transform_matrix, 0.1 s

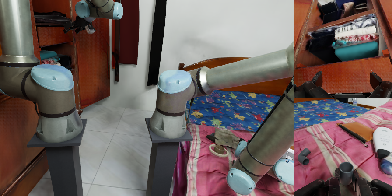R -106 -734 39, 49 -68 -54, -81 -59 0, 25. L 633 290 508, 46 68 -57, -83 56 0, 88. Camera -568 8 591, 90 -19 -40, -17 -98 8
right matrix: 0.322 -0.807 0.495 -0.106 -0.436 -0.590 -0.679 -0.734 0.840 0.003 -0.542 0.039; gripper: 0.025
left matrix: -0.324 -0.827 0.459 0.633 -0.474 0.562 0.678 0.290 -0.819 0.002 -0.574 0.508; gripper: 0.088

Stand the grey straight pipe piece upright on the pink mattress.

right matrix: 0.322 -0.807 0.495 -0.107 -0.435 -0.590 -0.680 -0.733 0.841 0.004 -0.541 0.036; gripper: 0.046
left matrix: -0.324 -0.828 0.458 0.633 -0.474 0.561 0.679 0.290 -0.819 0.002 -0.574 0.508; gripper: 0.087
